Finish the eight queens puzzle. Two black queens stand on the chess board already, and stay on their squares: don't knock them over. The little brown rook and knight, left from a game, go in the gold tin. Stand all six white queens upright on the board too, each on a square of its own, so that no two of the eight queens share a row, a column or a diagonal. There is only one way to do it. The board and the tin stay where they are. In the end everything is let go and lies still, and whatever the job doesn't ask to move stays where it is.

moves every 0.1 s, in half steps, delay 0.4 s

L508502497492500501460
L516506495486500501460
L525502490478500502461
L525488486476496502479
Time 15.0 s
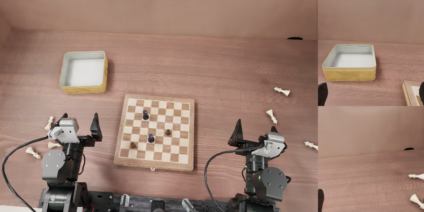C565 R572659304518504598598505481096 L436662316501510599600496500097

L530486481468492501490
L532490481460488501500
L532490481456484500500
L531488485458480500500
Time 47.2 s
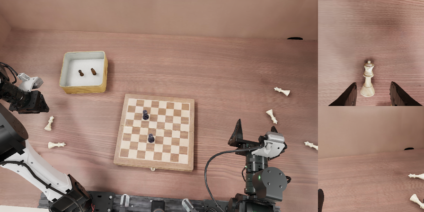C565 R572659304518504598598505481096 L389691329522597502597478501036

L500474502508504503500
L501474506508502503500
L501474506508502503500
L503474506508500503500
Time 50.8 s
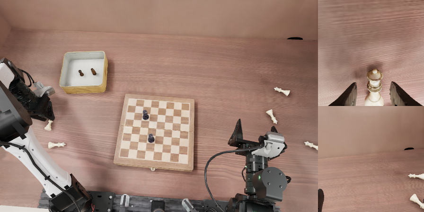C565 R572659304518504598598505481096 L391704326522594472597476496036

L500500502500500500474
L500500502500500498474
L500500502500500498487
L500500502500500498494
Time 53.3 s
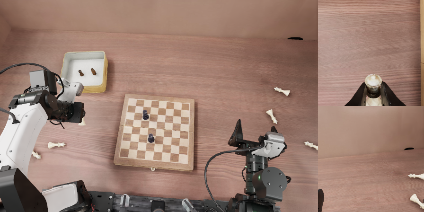C565 R572659304518504598598505481096 L438678323517591537598489484016

L569472484540468499490
L565470488542466498490
L562466493546466500490
L556464497548464500490
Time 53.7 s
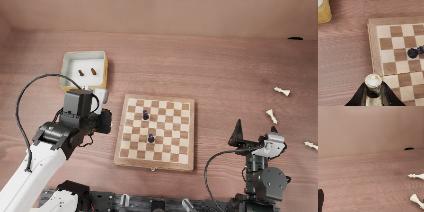C565 R572659304518504598598505481096 L461671319521578559597489480016

L550468498546464502490
L542468500546466502490
L542460502548468500490
L549454504550472496490
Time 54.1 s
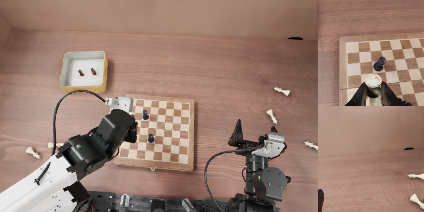C565 R572659304518504598598505481096 L481666315521563575598492480016

L558452503552474495490
L556462501550476496490
L550474500546478498490
L530494499538480503490
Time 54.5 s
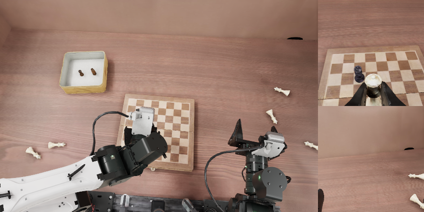C565 R572659304518504598598505481096 L494665313514547587599497486016

L518508500531482507490
L502530502521486510490
L490550501513490511490
L480558498507492513490
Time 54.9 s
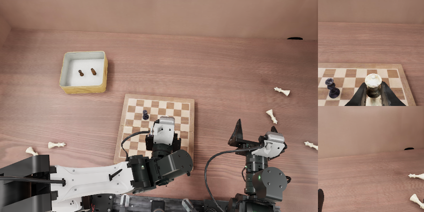C565 R572659304518504598598505481096 L507665312511526596599494490016

L476560496503494514490
L478546498503494510490
L480536498503494508490
L480526498503494508490
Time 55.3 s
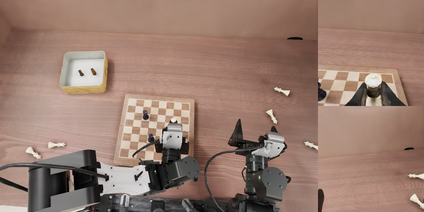C565 R572659304518504598598505481096 L510673312508519598600495493016

L480520498505494506490
L482510498504496504490
L480504498503496506490
L480498498503496506490
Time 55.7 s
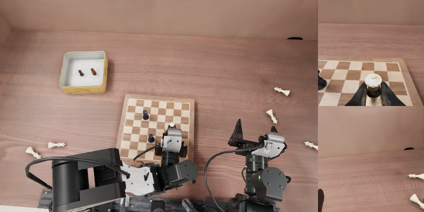C565 R572659304518504598598505481096 L510681312506519598600498494016

L482496498503496506490
L482496498503496506490
L482496498502496504490
L486494499
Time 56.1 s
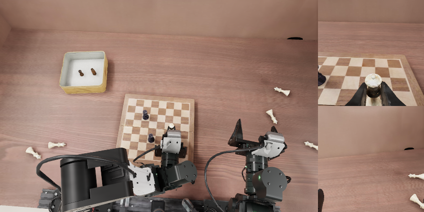C565 R572659304518504598598505481096 L510682312506519598600497494016

L492490499
L496490500
L500490500
L500492500
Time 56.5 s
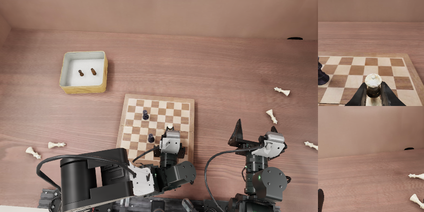C565 R572659304518504598598505481096 L508683312505519598600499495016

L502494500
hold
hold
hold
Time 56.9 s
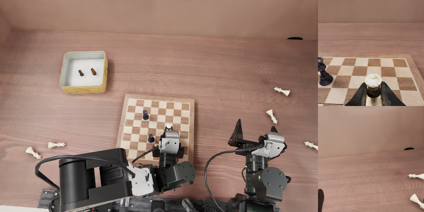C565 R572659304518504598598505481096 L507682312504518598600500496016

hold
L500510500
L500518498
L500526498498500502490
L498534498497500506490
L496538498497500506490
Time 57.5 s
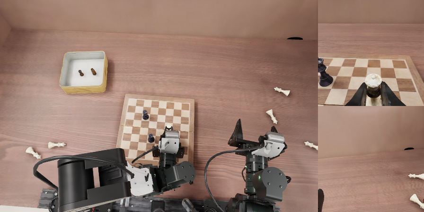C565 R572659304518504598598505481096 L508682312504518598600499496016

L496536498
L498536498
L498532498
L498528498
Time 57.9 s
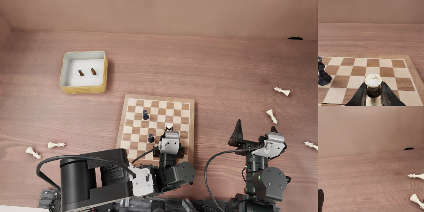C565 R572659304518504598598505481096 L508683312505518598600499496016

L496522498
L496520498
L496520498
L498520498
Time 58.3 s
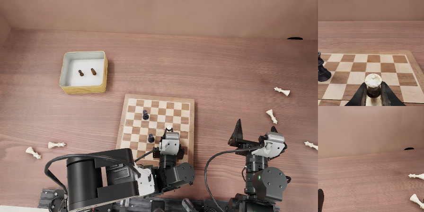C565 R572659304518504598598505481096 L508686312504518598600500495016

L498516500
L498508500
L500504500
hold
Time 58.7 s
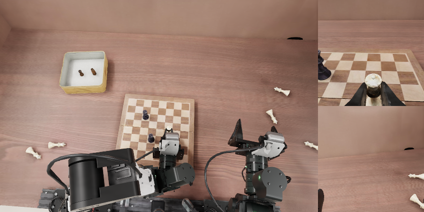C565 R572659304518504598598505481096 L507687312504519598600501496016

hold
hold
hold
hold
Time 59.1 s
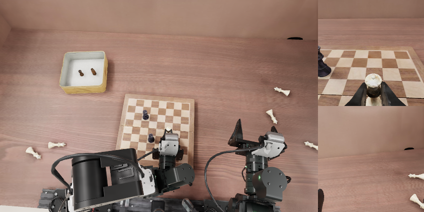C565 R572659304518504598598505481096 L507688311504519598600500496016

L500500500500500500521
L500500500500500500521
L500500500500500500515
hold
L500484498
L500470496
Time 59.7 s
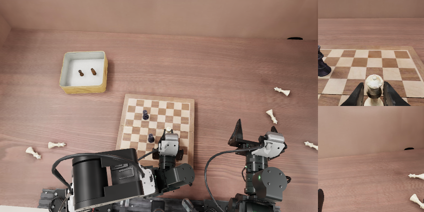C565 R572659304518504598598505481096 L507688311504519598600500496035

L503444492
L507418489501500490500
L511406489503498484500
L513402493504498480500
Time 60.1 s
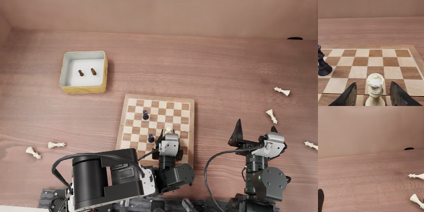C565 R572659304518504598598505481096 L506689311503520598600505496036

L513398493506496479500
L507396493505496484500
L493406509500490482500
L478416526498484478500
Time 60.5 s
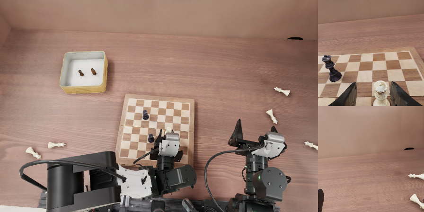C565 R572659304518504598598505481096 L506680309504522598600507495036

L454446548494474474500
L436470568490468473500
L428492569488466473500
L429500560486468473500
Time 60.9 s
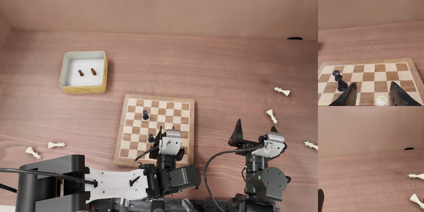C565 R572659304518504598598505481096 L504669308501523597600509497036

L434502550488470473500
L436500546489470471500
L437500540492470473500
L435500536492470475500
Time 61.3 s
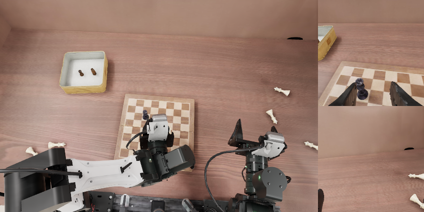C565 R572659304518504598598505481096 L491670318484530594599506515036

L434498530494470474500
L434498526494468474500
L429500520494466476500
L425500517494464476500
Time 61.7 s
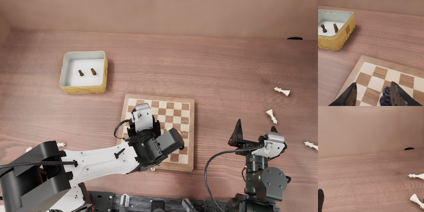C565 R572659304518504598598505481096 L478675324470539587595502532036

L417500511496458474500
L408502508496454472500
L395504495495444470500
L384506484495438470500
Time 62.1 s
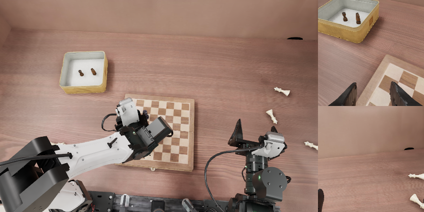C565 R572659304518504598598505481096 L464679326457547577588502548036

L381506468497432468500
L384504456499426468500
L394502441502426472500
L406500436504426474500
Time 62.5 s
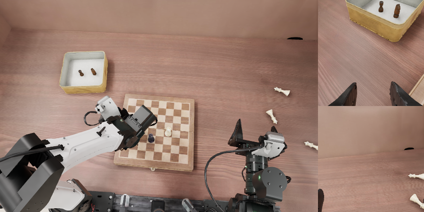C565 R572659304518504598598505481096 L444683323440557557570503571036

L426498438506432477500
L439498441508438481500
L458506455509450485500
L469512463509458489500
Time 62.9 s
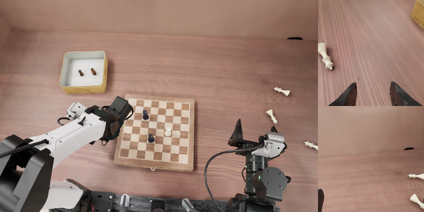C565 R572659304518504598598505481096 L424686312429566525537505593036

L481520472507472493500
L486528475504480496500
L490528483500488498500
L493524489500492498500
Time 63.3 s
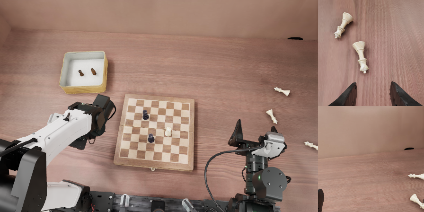C565 R572659304518504598598505481096 L415687303429571505509503600036

L493514491500494498500
L493506491
L493502493
L494502495
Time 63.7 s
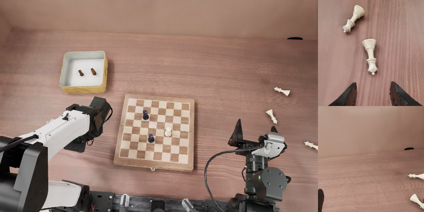C565 R572659304518504598598505481096 L414691300430572501503502600036

L494502495
L494502495
L495502494
L498500496
hold
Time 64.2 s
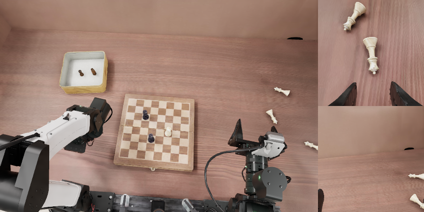C565 R572659304518504598598505481096 L414692300430572500502502600036

hold
hold
L486518503500494500500
L474532504500488500500
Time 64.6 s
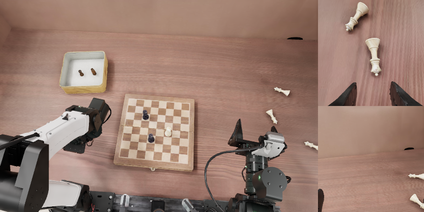C565 R572659304518504598598505481096 L413692299431572499501503600036

L468540499496488500500
L472534496494492503500
L478528498492496503500
L484520497492498503500
L484516497492502503500
L486512497494504503500
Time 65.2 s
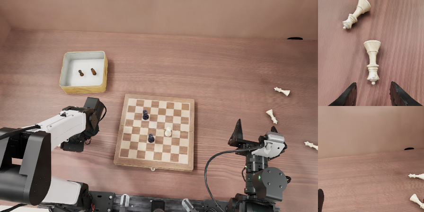C565 R572659304518504598598505481096 L409698300432573495491499600036

L486512497492504503500
L486512495492506503500
L484512495492506503500
L488508495490506503500
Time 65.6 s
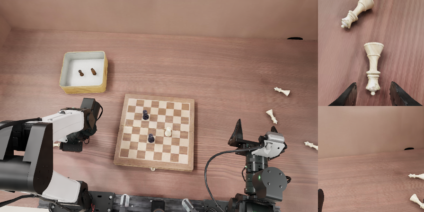C565 R572659304518504598598505481096 L407701300432573493488498599036

L492502497490506503500
L496500498492506503500
L496498500494504505500
L496498500494504505500
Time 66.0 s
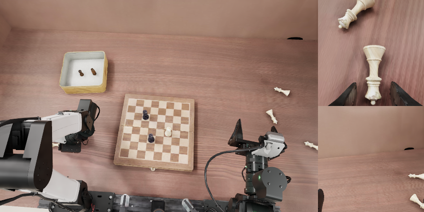C565 R572659304518504598598505481096 L405704300432573493488499599036

L496498500496504504500
L496498502
hold
hold
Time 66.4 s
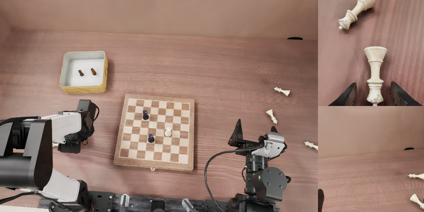C565 R572659304518504598598505481096 L405704300432573492489501599036

hold
L500500500500500500474
L500500500500500500474
L500500500500500500487
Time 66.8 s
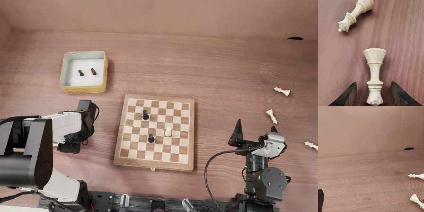C565 R572659304518504598598505481096 L404704300431572492490502600036

L500500500500500500494
L500500500500500500494
L500500500500500500494
L500482500
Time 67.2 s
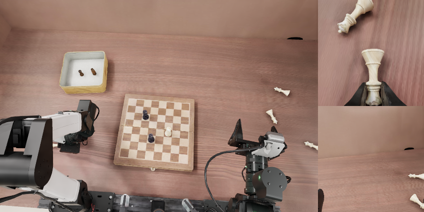C565 R572659304518504598598505481096 L404704300431572492491502600016

L500466500
L509440511503500492490
L519422528509500485490
L541436551513498469490
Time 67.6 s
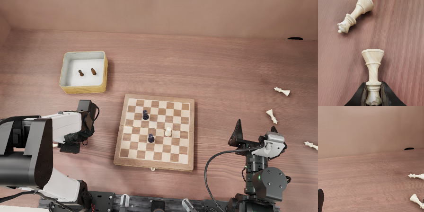C565 R572659304518504598598505481096 L404703299431572492491502600016

L561460557512498453490
L585488559509500437490
L604502561508500425490
L614506558505500421490
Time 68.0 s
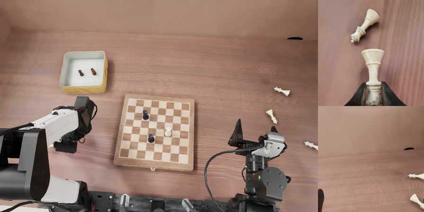C565 R572659304518504598598505481096 L405694299434574489490507599016

L619506556503502421490
L619498552501502424490
L619488552504502425490
L621476554506504425490
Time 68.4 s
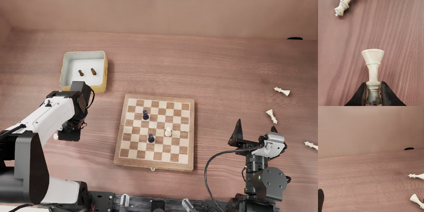C565 R572659304518504598598505481096 L417693308459591490491507599016

L623468553505504423490
L629452557507504419490
L638440558506504413490
L640424562508504409490
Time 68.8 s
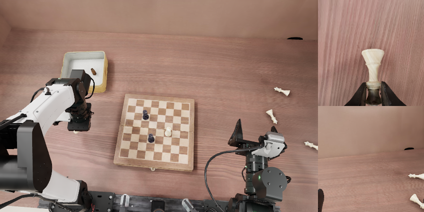C565 R572659304518504598598505481096 L431693315491599490494510599016

L640414562510504407490
L629418557510504411490
L617424550509504415490
L598442542508504425490
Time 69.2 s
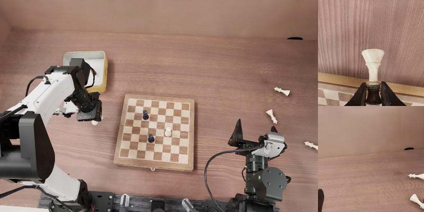C565 R572659304518504598598505481096 L448688323527596491500510600016

L584456539508502433490
L565478530507502447490
L552496524506500455490
L537508511501500468490
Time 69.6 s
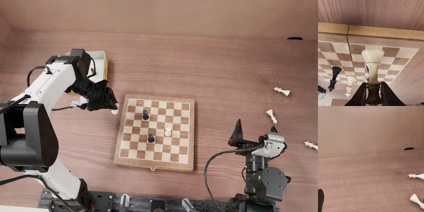C565 R572659304518504598598505481096 L463681330560580492504507600016

L528514498496500476490
L520510494496500482490
L518504496499500484490
L516498497497500486490
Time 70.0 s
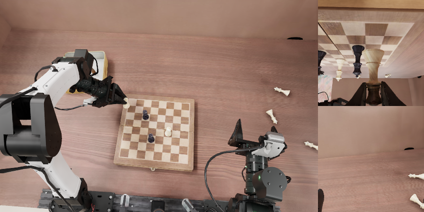C565 R572659304518504598598505481096 L470683335573568496505501600016

L516492497497500486490
L514488497497500488490
L514488499499500488490
L514488499499500488490
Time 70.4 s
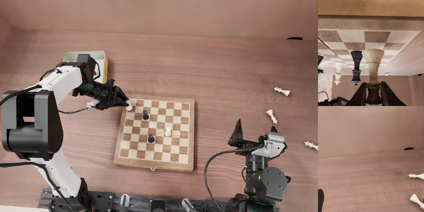C565 R572659304518504598598505481096 L471686335575566495505501600016

L514488499499500488490
L512490497499500490490
L510492497497500492490
L506496499
hold
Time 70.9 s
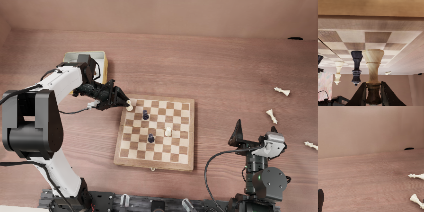C565 R572659304518504598598505481096 L471686335576565495505502600016

hold
hold
hold
L496508504502500502490
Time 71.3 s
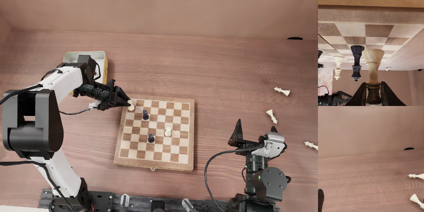C565 R572659304518504598598505481096 L473685334578562494505502600016

L497514506
L496520504504500502490
L496522502
L494522499
L494522499498500504490
L494522499
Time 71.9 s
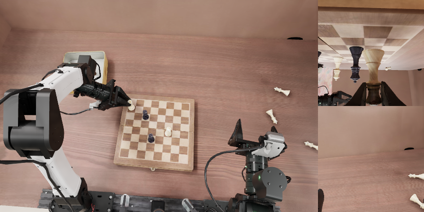C565 R572659304518504598598505481096 L473686335578562495505501600016

L494520497
L494518495
L494514495
L494512497
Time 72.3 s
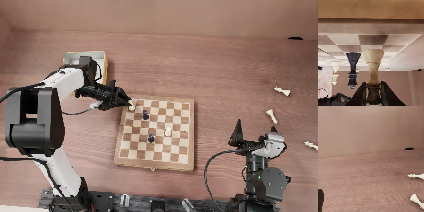C565 R572659304518504598598505481096 L473688336578562496505500600016

L494512497
L494512497
L494510497
L494508497
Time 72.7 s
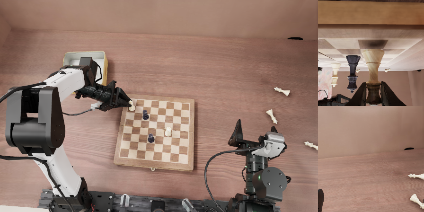C565 R572659304518504598598505481096 L473689336578562496505500600016

L494506499
L496504500
hold
hold
hold
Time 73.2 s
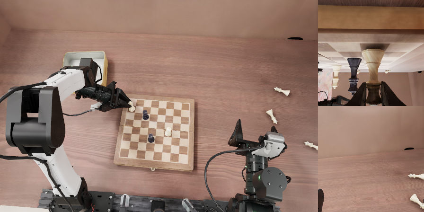C565 R572659304518504598598505481096 L472690335578563495506501600016

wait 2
L500498500502500500521
L500498500502500500521
L500498500500500500515
hold
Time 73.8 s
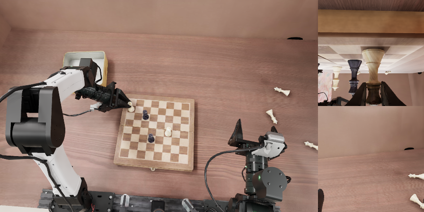C565 R572659304518504598598505481096 L472691335577563495505501600016

L496480500
L490462501
L480442504
L475426514512502503500
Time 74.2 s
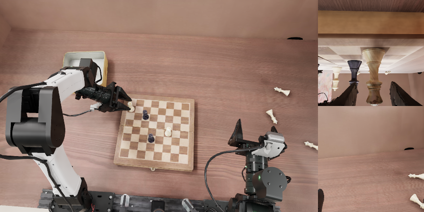C565 R572659304518504598598505481096 L472691335577563496505500600036

L460440503521506516500
L447460489527510530500
L431480472528514540500
L422496459524514546500
